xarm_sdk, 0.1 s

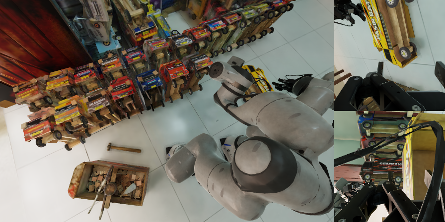R 392 -585 149, 52 85 -2, 6 -6 -100, 50. L 398 -205 265, 18 -76 -62, 15 65 -75, 76. Camera 47 344 931, 28 -11 -95, -16 -99 7
right.set_servo_cartesian([391.7, -584.5, 149.3, -91.0, -4.8, -31.4])
right.set_gripper_position(481)
left.set_servo_cartesian([397.5, -204.9, 264.5, -129.6, 13.6, -177.6])
left.set_gripper_position(734)

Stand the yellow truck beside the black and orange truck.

right.set_servo_cartesian([393.9, -589.3, 129.9, -89.8, -0.5, -33.8])
left.set_servo_cartesian([396.9, -212.4, 269.1, -128.3, 12.9, -178.7])
